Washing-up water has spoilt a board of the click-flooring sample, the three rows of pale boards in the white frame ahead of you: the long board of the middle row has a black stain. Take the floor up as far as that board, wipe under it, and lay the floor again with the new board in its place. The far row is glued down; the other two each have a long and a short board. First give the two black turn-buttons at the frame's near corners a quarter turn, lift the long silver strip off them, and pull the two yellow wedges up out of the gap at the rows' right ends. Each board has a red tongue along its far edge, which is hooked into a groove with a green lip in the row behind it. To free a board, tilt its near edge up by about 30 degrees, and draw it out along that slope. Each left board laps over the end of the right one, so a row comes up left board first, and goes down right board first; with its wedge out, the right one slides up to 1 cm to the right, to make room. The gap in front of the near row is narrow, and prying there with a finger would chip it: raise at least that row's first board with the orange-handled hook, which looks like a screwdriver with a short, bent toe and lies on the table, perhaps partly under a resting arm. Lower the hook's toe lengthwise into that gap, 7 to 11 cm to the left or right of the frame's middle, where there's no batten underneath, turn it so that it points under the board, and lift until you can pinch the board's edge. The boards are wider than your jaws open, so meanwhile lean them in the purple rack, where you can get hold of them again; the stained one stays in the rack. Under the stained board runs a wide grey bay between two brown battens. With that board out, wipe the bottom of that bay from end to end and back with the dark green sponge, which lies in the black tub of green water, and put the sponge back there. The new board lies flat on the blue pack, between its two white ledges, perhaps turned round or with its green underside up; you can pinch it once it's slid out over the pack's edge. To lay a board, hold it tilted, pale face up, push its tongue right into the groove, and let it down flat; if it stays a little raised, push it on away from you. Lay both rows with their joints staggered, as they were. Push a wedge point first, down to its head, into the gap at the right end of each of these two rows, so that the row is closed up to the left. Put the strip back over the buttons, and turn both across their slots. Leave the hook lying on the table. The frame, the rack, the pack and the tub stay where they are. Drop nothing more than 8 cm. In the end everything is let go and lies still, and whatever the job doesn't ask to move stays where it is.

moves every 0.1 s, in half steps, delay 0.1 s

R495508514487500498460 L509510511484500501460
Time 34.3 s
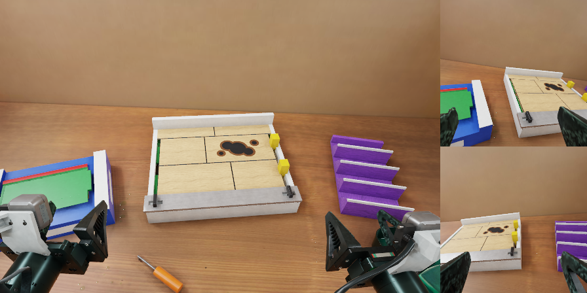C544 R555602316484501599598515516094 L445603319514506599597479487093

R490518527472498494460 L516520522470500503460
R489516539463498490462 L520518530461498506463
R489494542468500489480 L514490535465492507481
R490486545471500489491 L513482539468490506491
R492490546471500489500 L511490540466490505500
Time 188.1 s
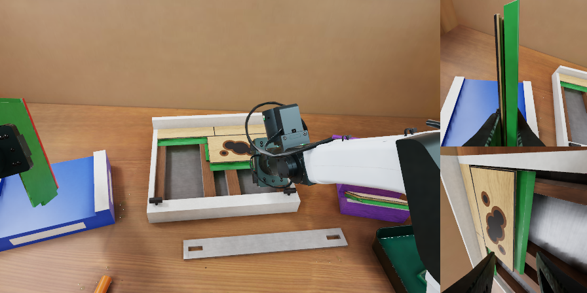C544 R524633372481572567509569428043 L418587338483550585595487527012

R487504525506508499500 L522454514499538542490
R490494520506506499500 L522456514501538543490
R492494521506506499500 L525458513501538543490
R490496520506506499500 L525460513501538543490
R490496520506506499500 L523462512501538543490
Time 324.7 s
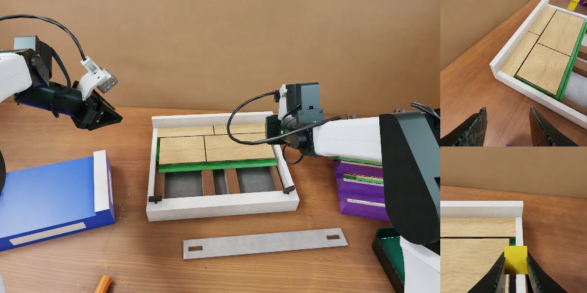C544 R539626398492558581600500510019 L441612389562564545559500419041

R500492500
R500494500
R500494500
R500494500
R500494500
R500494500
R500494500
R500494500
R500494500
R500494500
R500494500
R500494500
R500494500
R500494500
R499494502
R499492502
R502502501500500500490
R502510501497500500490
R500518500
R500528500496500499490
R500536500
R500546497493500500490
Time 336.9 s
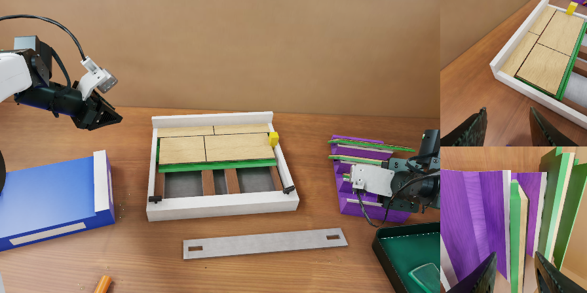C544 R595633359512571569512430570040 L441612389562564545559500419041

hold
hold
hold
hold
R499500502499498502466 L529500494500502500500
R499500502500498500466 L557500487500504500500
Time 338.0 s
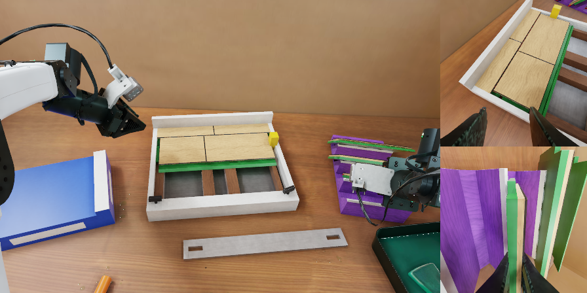C544 R596633359513571569512430570012 L457614385565564541554500416041

L562488476502500501500
L577490469499502502500
L562486476
R499494494501500498490 L559484476499500502500
R499486492 L564484477502500501500
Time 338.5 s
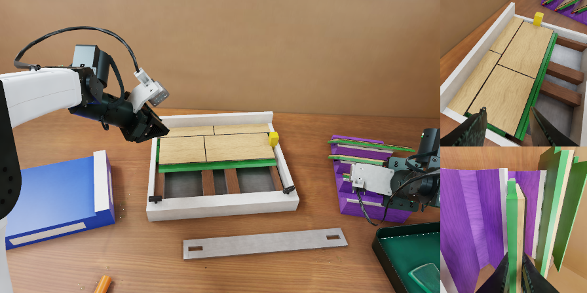C544 R596633359513571569512430570012 L470614381567564539550499414041

R498480489504500498490 L572486473500500503500
R496468482507500497490 L582486468499504502500
R495456476511500495490 L582486468500502500500
R496460478511500495490 L550488479
R497450470514502495490 L537488483499498502500
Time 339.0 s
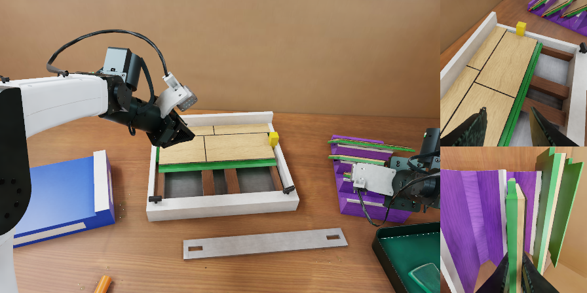C544 R595631358513570570512429569012 L485613376568564536547500412041

R495440459516502495490 L531488485
R496428455520502492490 L520486490
R497424456521502491490 L516484492
R497442460517502493490 L505484494
R499458464514502495490 L501484496
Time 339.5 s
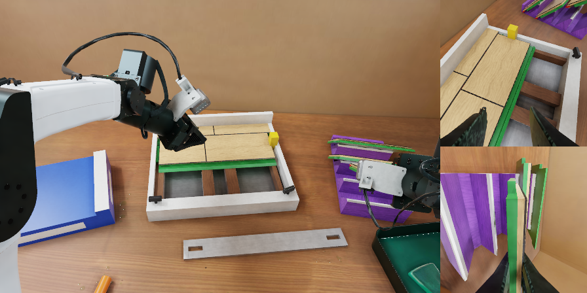C544 R593619352516562577509421561012 L491614374568564534546498411041

R502476474508502496490 L501484496
R502488480 L501484496
R482482487504500498490 L502486497
R461472492503496500490 L502492497
R440460498506494499490
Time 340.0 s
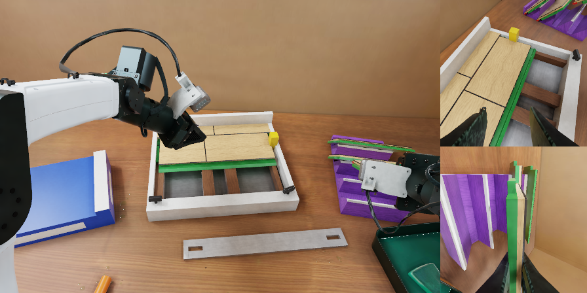C544 R591615350516559579508420559012 L491611374568564536547500412041

R428452504508492499490 L498504499
R446452506511496498490
R450450508513498499490
R442450512514498498490
R433450513513496499490
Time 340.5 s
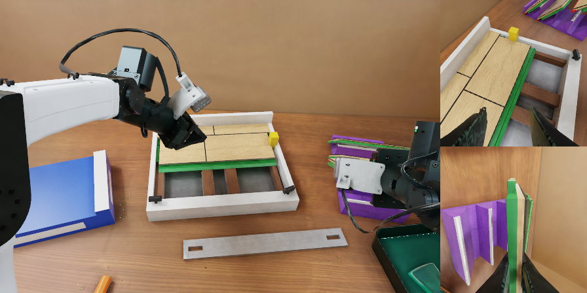C544 R577612350510560579503420560012 L491612374567564536548500412041

R431454514514496501490
R431456514516498502490
R433460513516498502490
R434464516516498502490
R433472518516498502490
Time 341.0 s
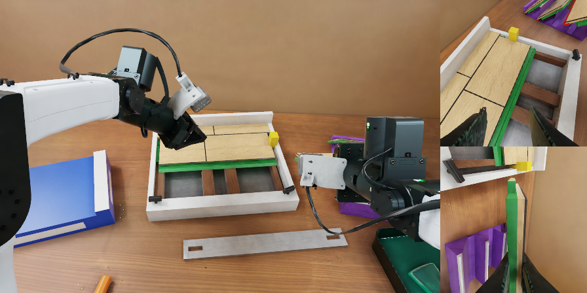C544 R559610352503558581499419558012 L491612374567564536548500412041

R434480519515498503490
R433494518512498504490
R433502518510498503490
R434506516509498504490
R437512516509498504490
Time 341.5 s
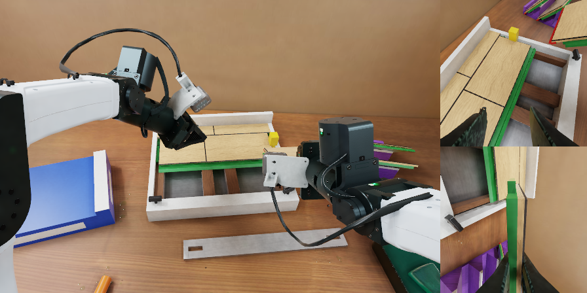C544 R542611355496553585495415553012 L491612374567564536548500412041

R437514516511498505490
R455512512509500504490
R465518507505500504490
R471522509505502504490
R481516506
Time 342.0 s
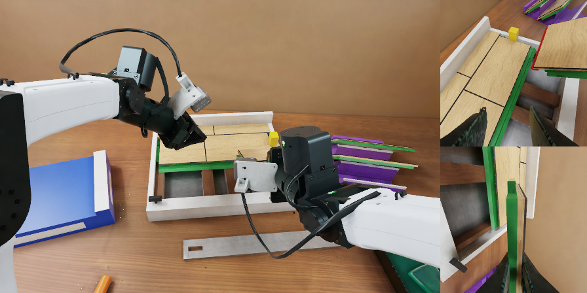C544 R530615357491550586495413550012 L491612374567564536548500412041

R490522507
R497520510506504502490
R497524510
R501528506
R506526502
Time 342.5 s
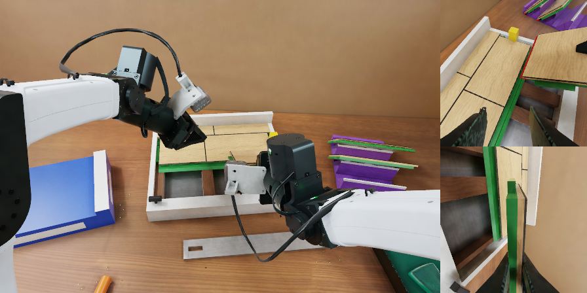C544 R526620360490548587496412548012 L491612374567564536548500412041

R508522503
R509522501
R509522501
R512522501
R512520501
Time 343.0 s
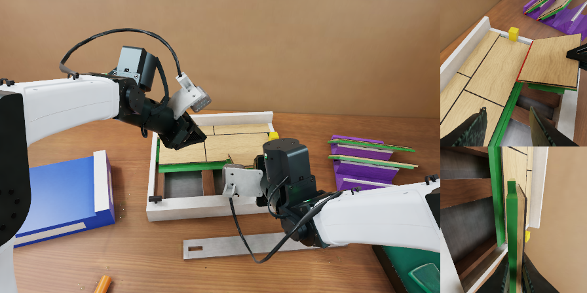C544 R525624362490548587496412547012 L491612374567564536548500412041

R513514499
R512510497
R512504497
R511504495
R511504495
R512504497
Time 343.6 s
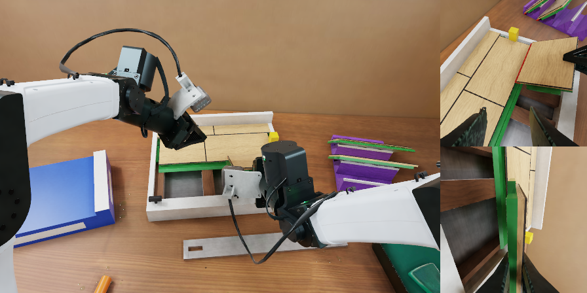C544 R525626362490548587496412548012 L491612374567564536548500412041

R511504495
R508502496
R506498499
R504496501
R503494502
